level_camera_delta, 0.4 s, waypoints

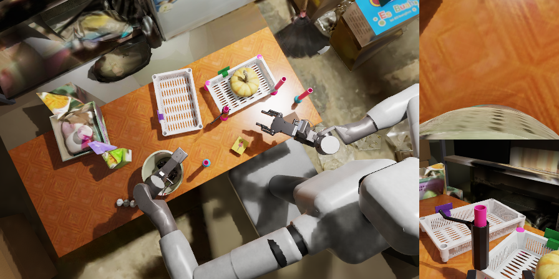R 199 1084 181, -91 13 40, 40 0 91, 43. L -164 1232 -3, 18 95 27, 74 5 -67, 30. Camera 1258, 0 100 9, 100 0 0

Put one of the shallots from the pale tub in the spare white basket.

R615481548498487493501 L499506501500500500470
